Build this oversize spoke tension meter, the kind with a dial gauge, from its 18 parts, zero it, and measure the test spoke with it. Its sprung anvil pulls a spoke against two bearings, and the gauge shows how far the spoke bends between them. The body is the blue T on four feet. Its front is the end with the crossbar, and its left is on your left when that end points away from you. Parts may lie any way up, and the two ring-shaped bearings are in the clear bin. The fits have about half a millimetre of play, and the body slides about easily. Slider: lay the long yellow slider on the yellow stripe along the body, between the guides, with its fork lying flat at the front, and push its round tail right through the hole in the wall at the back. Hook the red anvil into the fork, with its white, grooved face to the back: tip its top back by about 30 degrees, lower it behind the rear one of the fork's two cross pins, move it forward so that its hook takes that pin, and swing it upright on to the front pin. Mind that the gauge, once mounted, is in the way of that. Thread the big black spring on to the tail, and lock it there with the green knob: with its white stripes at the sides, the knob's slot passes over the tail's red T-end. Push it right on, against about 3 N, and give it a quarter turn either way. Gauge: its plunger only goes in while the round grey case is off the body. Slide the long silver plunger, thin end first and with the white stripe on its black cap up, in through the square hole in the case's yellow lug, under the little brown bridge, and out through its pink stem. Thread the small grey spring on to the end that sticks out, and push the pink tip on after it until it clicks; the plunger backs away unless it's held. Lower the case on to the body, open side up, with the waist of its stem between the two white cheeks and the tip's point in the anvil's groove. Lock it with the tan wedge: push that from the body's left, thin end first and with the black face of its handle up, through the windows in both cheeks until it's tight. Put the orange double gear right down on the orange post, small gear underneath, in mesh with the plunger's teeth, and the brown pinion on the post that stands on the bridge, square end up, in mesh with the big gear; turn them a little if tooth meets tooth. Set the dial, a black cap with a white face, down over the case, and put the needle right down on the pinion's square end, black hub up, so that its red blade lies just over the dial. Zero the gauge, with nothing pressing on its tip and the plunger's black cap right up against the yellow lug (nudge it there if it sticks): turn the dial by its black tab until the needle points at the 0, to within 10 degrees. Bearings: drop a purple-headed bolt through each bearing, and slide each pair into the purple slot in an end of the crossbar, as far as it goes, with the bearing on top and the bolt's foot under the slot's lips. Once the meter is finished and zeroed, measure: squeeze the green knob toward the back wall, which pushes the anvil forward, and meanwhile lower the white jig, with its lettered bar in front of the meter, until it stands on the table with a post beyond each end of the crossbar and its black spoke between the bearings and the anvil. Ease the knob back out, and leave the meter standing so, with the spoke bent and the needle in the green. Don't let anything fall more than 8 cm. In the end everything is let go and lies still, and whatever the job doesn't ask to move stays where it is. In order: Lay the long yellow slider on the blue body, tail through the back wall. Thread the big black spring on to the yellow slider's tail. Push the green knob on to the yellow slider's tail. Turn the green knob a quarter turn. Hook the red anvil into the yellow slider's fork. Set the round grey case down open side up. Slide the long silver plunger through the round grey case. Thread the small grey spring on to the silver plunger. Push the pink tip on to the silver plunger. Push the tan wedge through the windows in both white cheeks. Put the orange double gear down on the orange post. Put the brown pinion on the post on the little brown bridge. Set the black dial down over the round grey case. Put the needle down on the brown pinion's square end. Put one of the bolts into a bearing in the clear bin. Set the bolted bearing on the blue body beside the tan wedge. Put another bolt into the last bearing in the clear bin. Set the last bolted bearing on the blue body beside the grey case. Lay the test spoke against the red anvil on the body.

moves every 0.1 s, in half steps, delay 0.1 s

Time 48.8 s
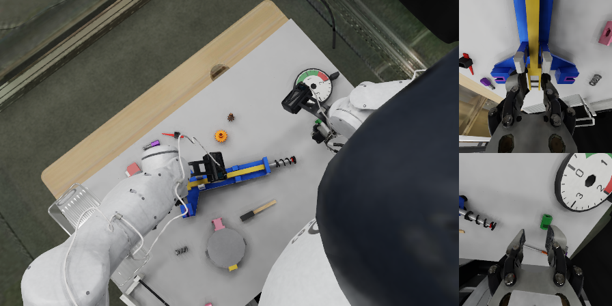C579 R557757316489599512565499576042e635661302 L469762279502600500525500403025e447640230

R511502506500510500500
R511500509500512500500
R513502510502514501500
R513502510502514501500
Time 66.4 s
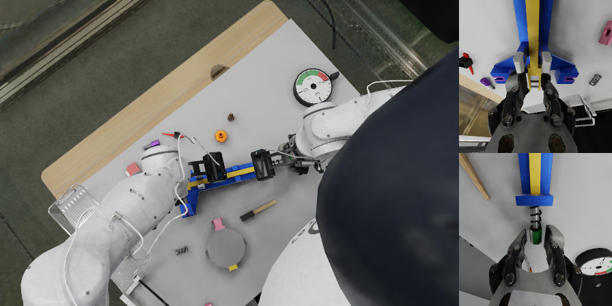C579 R538763296483598492475503597023e617665312 L469762279501600500525500403025e447640230

R500500500500500500478
R500500500500500500478
R500500500500500500478
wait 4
R500500500484500495490
R501500498468500493490
R500500500465502490490
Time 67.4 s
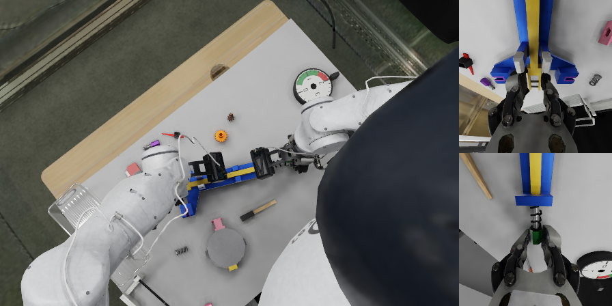C579 R538763295485598484475512596023e616665313 L469762279502600500525500403025e447640230

R499500502463502489490
R499498502463500489490
R498498503465500490490
R498500503465502490490
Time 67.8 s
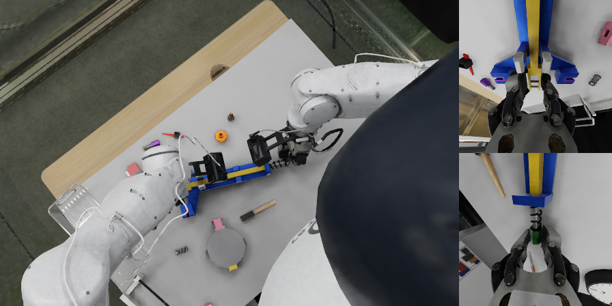C579 R538763294493589454477543587023e609666314 L470762278502600500525500403025e447640230

R496500505465502490490
R496500505465502490490
R496500505465502490490
R496500505479502494490
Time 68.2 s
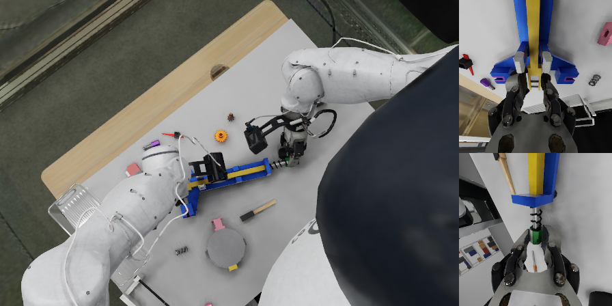C579 R538762293499573431481567572023e599668314 L470762278502600500525500403025e447640230

R497502508
R496500505
R498500503
R498500503
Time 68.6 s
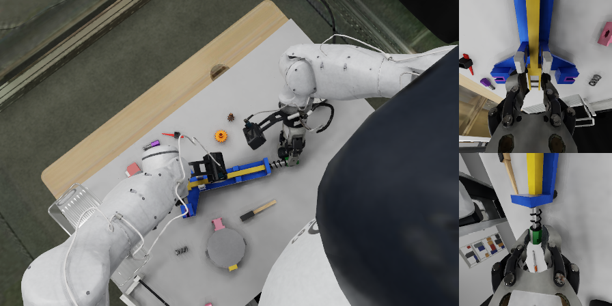C579 R538762294499571430482569570023e595669314 L469762279502600500525500403025e447640230

R498500503
R498500503
R498500503
R498500503
R498500503
R498500503
R498500503
R498500503
R499500502
R498500499
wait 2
R500500500500500500514
R500500500500500500514
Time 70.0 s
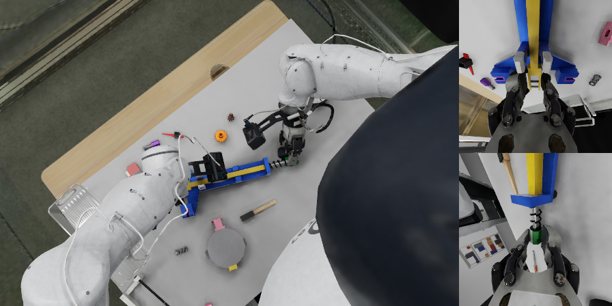C579 R538762294499571430482569570024e595669314 L469762279502600500525500403025e447640230

R500500500500500500511
hold
hold
hold
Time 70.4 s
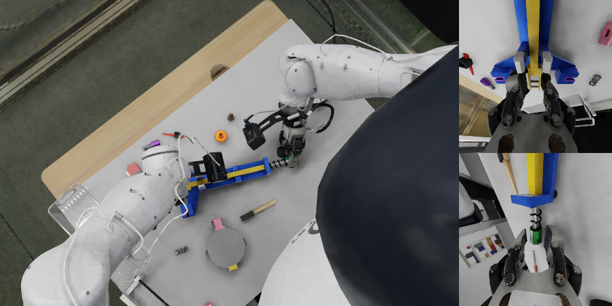C579 R538762294499571430482569570035e595669314 L469762279502600500525500403025e447640230

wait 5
R500488513 L501500498500500500514
R499474524 L501500498500500500514
R499468534 L501500498500500500512
R498468536
R500482523e499474527 L501472498
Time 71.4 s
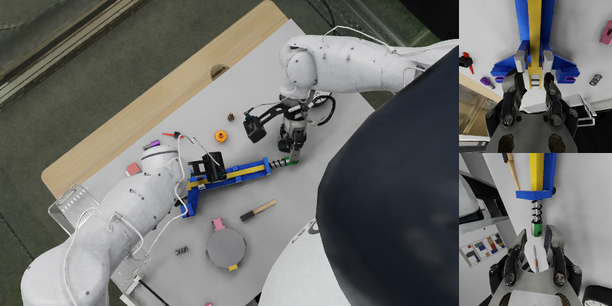C579 R538757299499571430482569570035e596666317 L469762279501600501525500403038e446639229

R497494510e496476525 L501444498500498500500
R505500506 L494450505506482502500
R502498504 L491472505510470503500
L488486499509466502500
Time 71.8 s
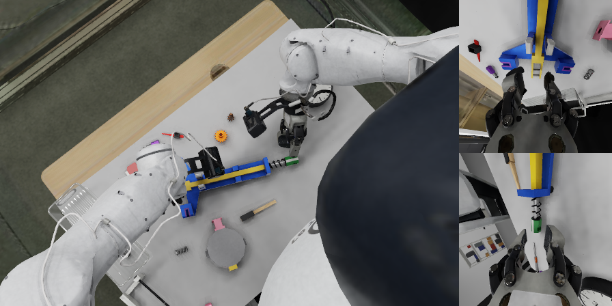C579 R538756300499571430482569570035e596664320 L467754279498600504537505407038e442635226

L491490498509464502500
Re496486512 L491494495510464503500
Re495484514 L492496497510464500500
R502500507 L492498497510464500508
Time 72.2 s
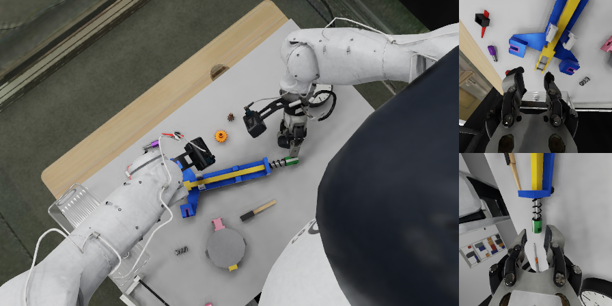C579 R538756299499571430482569570035e595663321 L463751280494599511560513421038e440636220

L490498497512464501508e492522464
L494502495511466499505e494524462
L494504495512464497500
L492504497512464497500
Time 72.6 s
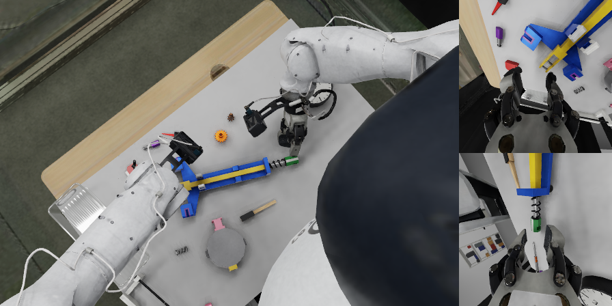C579 R538756300499571430482569570035e595662322 L459751281488598519579521442046e438639214

L491504495512464497500
Re495490509 L491504498514466495500
Re495490509 L491504498514466495500
L491506498515464497508
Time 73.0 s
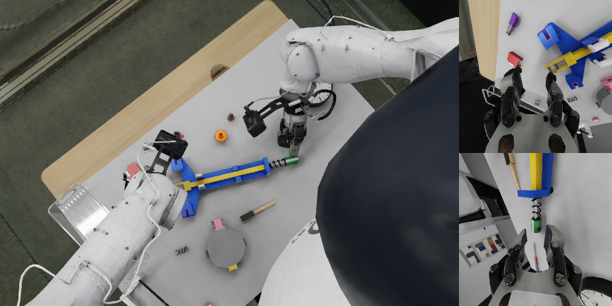C579 R538756300499571430482569570035e594661322 L455751281483595525591524467046e438642209

L494506498516466495508
L492508497515466494505
L490508497515466494500
L490508497516466492500
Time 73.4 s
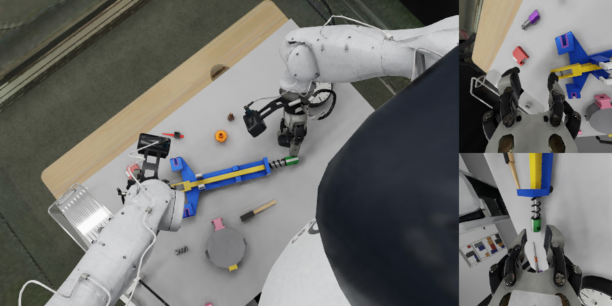C579 R538756300499571430482569570035e594661322 L452751281479592532597524495053e439646203

L488510496518466493500e512530461
L490510497518466493500e516534462
L491512495517466491500
L487514497517466491500
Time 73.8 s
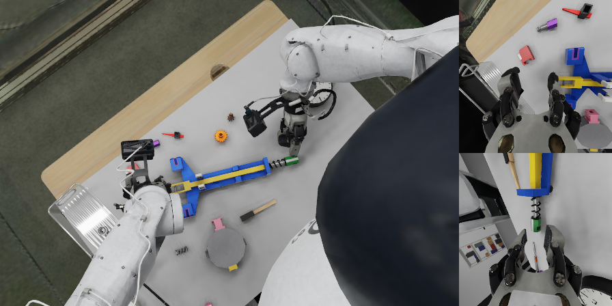C579 R538756300499571430482569570035e594661322 L449752282474589538596518522053e441652197

L485516496519466492500
L488518496516470492500
Re497492508 L490518493513476493500
Re497492508 L492514497512480494500
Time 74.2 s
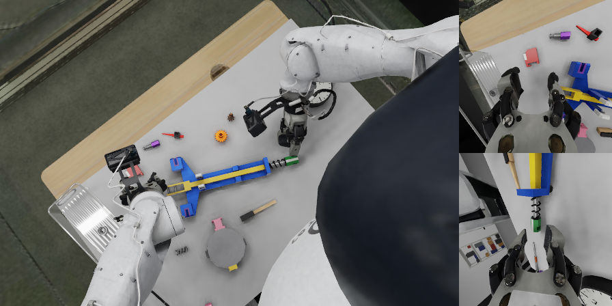C579 R538756300498571430482569570035e594660323 L445754282470585543589509544053e445657192

L495514496510480493500
L494514498512480494500
L494514498512482494500e529528479
L498514496508486493500
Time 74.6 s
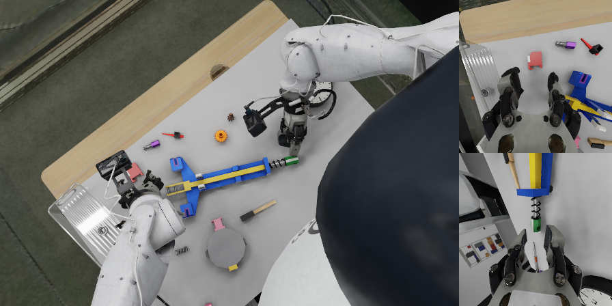C579 R538756300499571430482569570035e594660323 L443756282466582546583502556053e448660189

L504510495504492495500
L504504498
L504502498
hold
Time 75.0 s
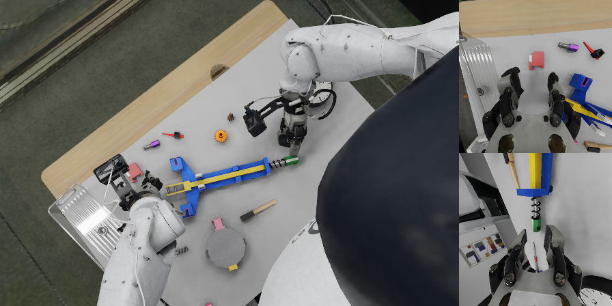C579 R538756300499571430482569570035e594660323 L443757282466582546581500559053e450663187

L503502500
L503502500
L504502498
L504502498
L504502498
L504502498
L503502500
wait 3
L498514509
L495524516
L492524514
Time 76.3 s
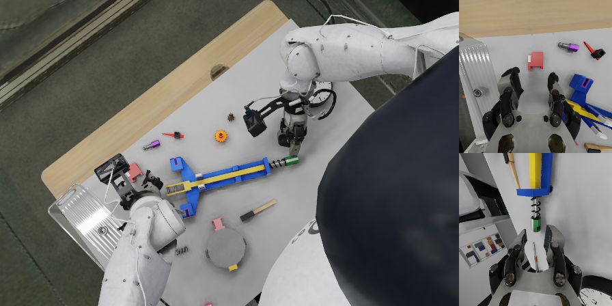C579 R538756300499571430482569570035e594660323 L443759283467582547581499559053e451663188

L489518514
L490514513
L491510511
L493510510
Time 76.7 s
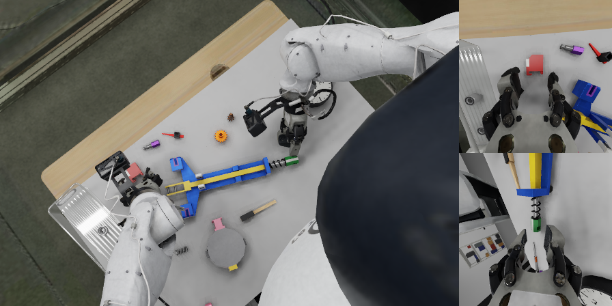C579 R538756300499571430482569570035e594660323 L442763285467582546581499559053e453665192

L493510510
L493510510
L492508507
L494502505
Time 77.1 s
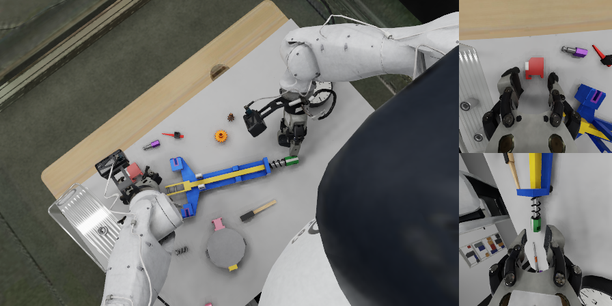C579 R538756300499571430482569570035e594660323 L441766286467582546581499559053e454666194

hold
hold
hold
L500500500499502502460
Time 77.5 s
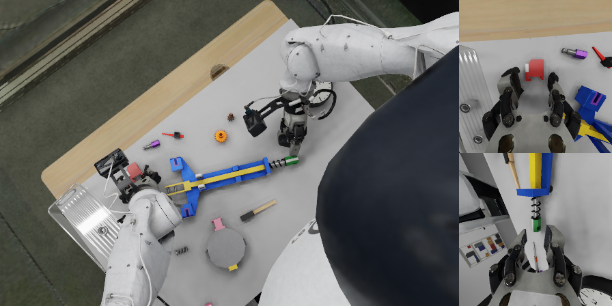C579 R538756300499571430482569570035e594660323 L440766287467582547581499559053e454666194

L500500500499502502460
L501502498500502500460
L501502498500500500466
L501502498500500500466
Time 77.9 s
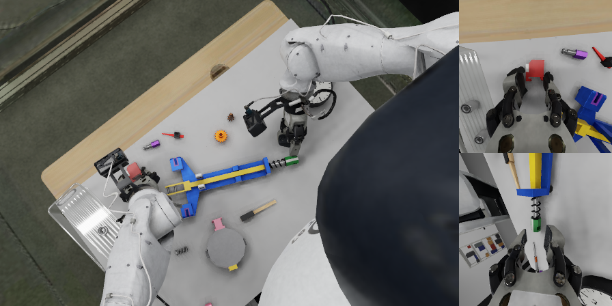C579 R538756300499571430482569570035e595659323 L440766287467582547581500558035e454666194

L501502498500500500466
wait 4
R492492494502498517500 L501476498
R484484488503494532500 L501450498
R485480483502494537500 L510444497497510498490
R483482482501494538500 L518450496494520495490
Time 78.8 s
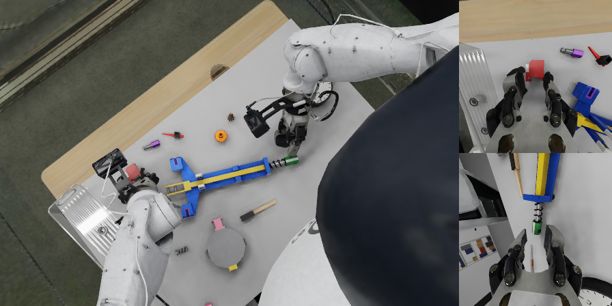C579 R535754299487572431467562571035e600659323 L441759285469583546582500557035e450663191

R485482483501494538500 L526460489490528493490
R485482483502494537500 L530466488490532493490
R485480483502494537500 L531470486492534491490
R483480482502492537500 L532470484492534491490
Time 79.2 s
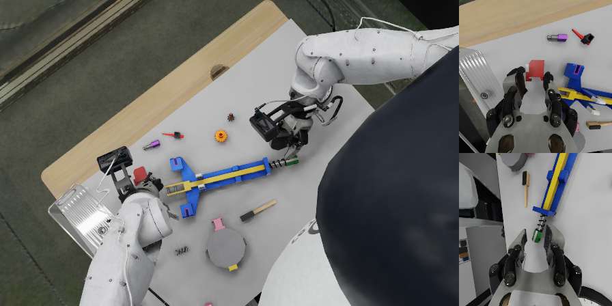C579 R531750296471567432447548570035e608659322 L448754281485588544593497537035e444655188

R483482482503492535500 L531470483493534492490
R482482481503492535500 L531470483495534491490
R482484481503492535500 L530472480496534489490
R482484481505492536500 L531470483497534490490e489480481
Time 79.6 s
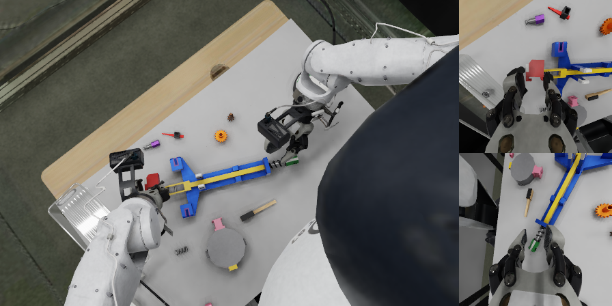C579 R527746293459560431434532568035e612659320 L455749278501591542598491516035e440650186

R480484480506492535500e503488510 L530472480499534489490e491484483
R480484480506492535500e495484516 L533472483500534487490
R483484482509488534500 L530472480500534490490
R481484483509488534500 L531472483503534490490
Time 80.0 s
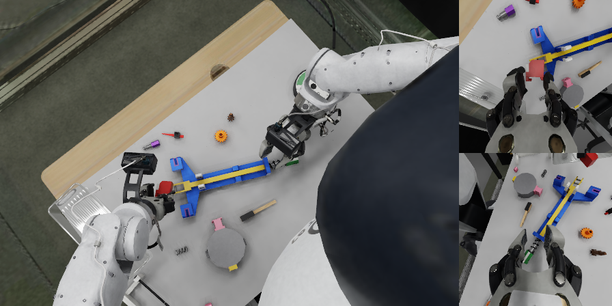C579 R522743290448551431424509564035e613658320 L462744273520590538598482491035e438646183

R476484482509490534500 L530474480504532488490
R476486479508490536500 L527474481506532489490
R477486477509490534500 L529472482507534488490
R477488477509492534500 L532472482508532486490
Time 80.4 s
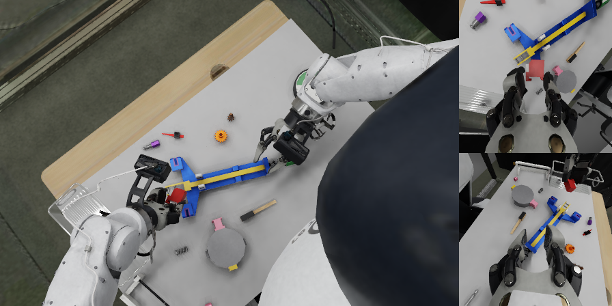C579 R516738286440539430420480557035e612660320 L471739268540586532589472463035e436643181

R477486477509492534496 L529474482510530487490
R478490476510490533500 L527476481510532487490
R475488476512492534500 L527476481513530487490
R474488478512492534500 L527476481513528487490
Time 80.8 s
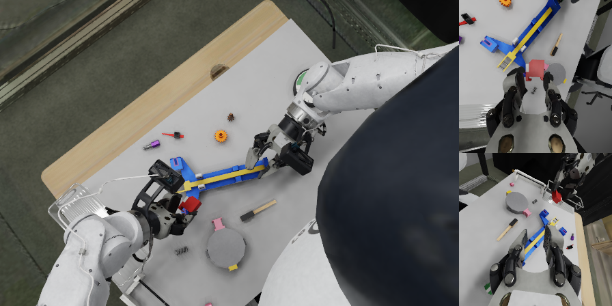C579 R511735282435529429426455550032e609662319 L478733263556578528574467442035e435641180

R475488476512492534500 L530478478514528485490
R473486476513494535500 L530478480515528484490
R474488475512494534500 L515488487507516490490
R474488478512492534500 L503496500
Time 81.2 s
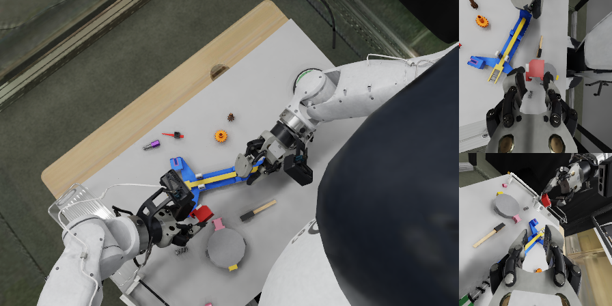C579 R505732278433518428438433541032e605665316 L484730259568570523559466427035e435641180

R473488476512492534500 L499498504
R468490476512492534500
R469492474511490531500
R473496476512488524500
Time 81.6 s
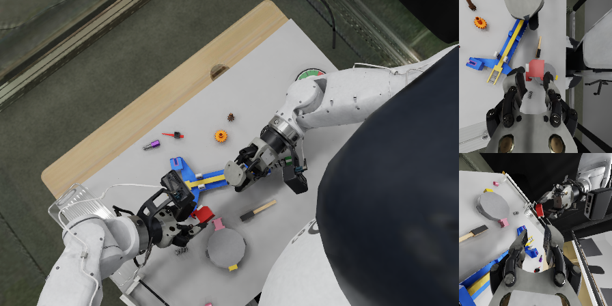C579 R499729273435508425455416530032e599669314 L484730259568570523559466427035e435641180

R475496483510490520500 Le493486510
R483496492504496511500 Le491484511
R488500493504496508500
R489500491505496509500
